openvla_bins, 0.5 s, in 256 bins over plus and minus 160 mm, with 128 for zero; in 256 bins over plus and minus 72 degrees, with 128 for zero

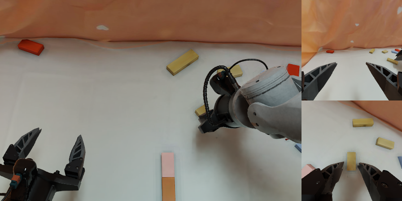R 142 35 826, -24 10 97, 83 -49 26, 43. L -181 72 715, 20 -70 68, 98 17 -11, 79. Camera 793, 0 -46 -89

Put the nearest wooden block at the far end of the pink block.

122 131 150 128 128 128 141 128 128 128 128 128 128 255
